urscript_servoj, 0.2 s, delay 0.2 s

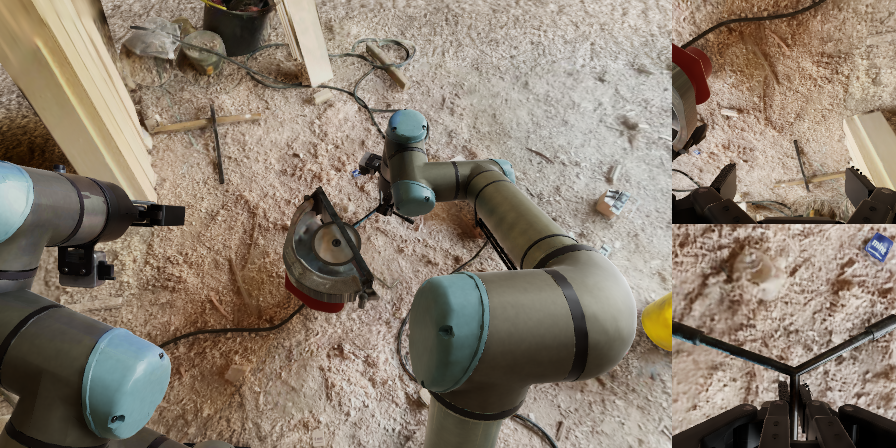R joints 97 -59 93 -124 -90 123, 619 -68 46, 1 0 -100, 90 -43 1, 10. L joints 73 -127 112 -103 -82 -14, 371 337 419, 47 1 -88, 0 100 1, 88. Camera 77 37 976, 47 3 -88, 6 -100 0
servoj([1.6854, -1.0351, 1.6267, -2.1647, -1.5754, 2.1434]) # right
rq_move(225) # right
servoj([1.2656, -2.2089, 1.9520, -1.7956, -1.4341, -0.2494]) # left
rq_move(0) # left

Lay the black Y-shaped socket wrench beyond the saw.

servoj([1.6951, -1.0216, 1.6103, -2.1619, -1.5754, 2.1720]) # right
rq_move(255) # right
